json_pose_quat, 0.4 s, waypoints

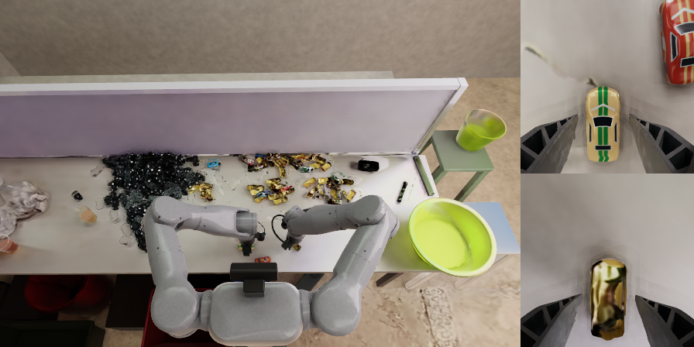R 329 -152 22, 0 -1 -100, 70 -71 0, 45. L 319 53 17, 0 0 -100, -100 0 0, 45. Camera -112 -24 1333, 52 1 -85, 0 -100 -1
{"right": {"position": [0.329, -0.152, 0.022], "rotation": [0.002, 0.925, 0.381, -0.002], "gripper": 0.045}, "left": {"position": [0.319, 0.053, 0.017], "rotation": [0.001, 0.707, -0.707, -0.002], "gripper": 0.045}}

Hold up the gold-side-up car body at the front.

{"right": {"gripper": 0.046}, "left": {"position": [0.325, 0.055, 0.043], "rotation": [0.000, 0.686, -0.728, 0.004], "gripper": 0.046}}
